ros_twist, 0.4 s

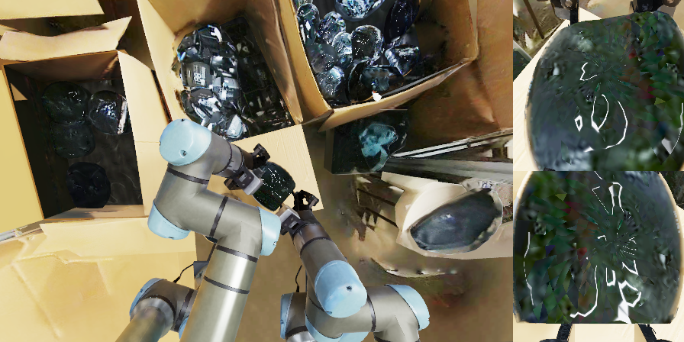R 367 -46 494, 27 13 -95, 73 -68 12, 45. L 447 40 493, -29 -40 -87, -73 68 -7, 61. Camera 530 49 1089, -13 -1 -99, -3 -100 1

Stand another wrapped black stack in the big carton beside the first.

right_twist: {linear: {x: 0.006, y: 0.009, z: 0.000}, angular: {x: 0.01, y: 0.00, z: 0.04}}
right_gripper: {position: 0.045}
left_twist: {linear: {x: 0.003, y: 0.012, z: 0.001}, angular: {x: -0.01, y: 0.01, z: 0.05}}
left_gripper: {position: 0.060}
